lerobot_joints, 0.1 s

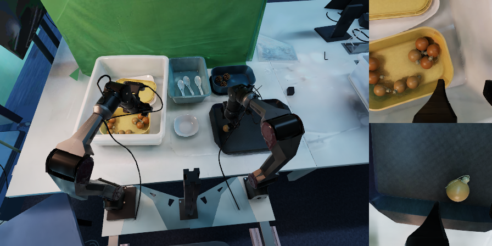R joints 14 95 -62 1 62 92, 286 -226 78, -3 0 -100, -98 -19 3, 64. L joints -22 82 -72 -2 66 -5, 301 171 196, 27 -14 -95, -30 -95 5, 51. Camera -179 15 893, 51 -3 -86, -7 -100 -1
{"right_j1.pos": 13.9, "right_j2.pos": 94.8, "right_j3.pos": -61.8, "right_j4.pos": 1.2, "right_j5.pos": 61.8, "right_j6.pos": 92.3, "right_grip.pos": 64, "left_j1.pos": -22.4, "left_j2.pos": 82.4, "left_j3.pos": -72.2, "left_j4.pos": -1.8, "left_j5.pos": 66.0, "left_j6.pos": -4.6, "left_grip.pos": 51}

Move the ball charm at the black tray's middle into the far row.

{"right_j1.pos": 14.1, "right_j2.pos": 98.3, "right_j3.pos": -55.7, "right_j4.pos": 1.9, "right_j5.pos": 51.4, "right_j6.pos": 91.9, "right_grip.pos": 64, "left_j1.pos": -15.4, "left_j2.pos": 87.0, "left_j3.pos": -72.0, "left_j4.pos": -5.6, "left_j5.pos": 64.3, "left_j6.pos": 24.3, "left_grip.pos": 52}
